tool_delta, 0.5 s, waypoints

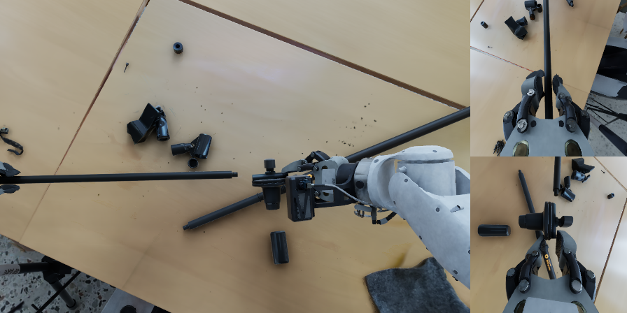R 100 774 136, -73 67 15, -8 -30 95, 21. L -411 777 132, 81 58 8, 1 13 -99, 16. Camera 876, 0 98 22, 100 0 0

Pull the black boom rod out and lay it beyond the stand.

R455422406515496470479 L595396639507503520484
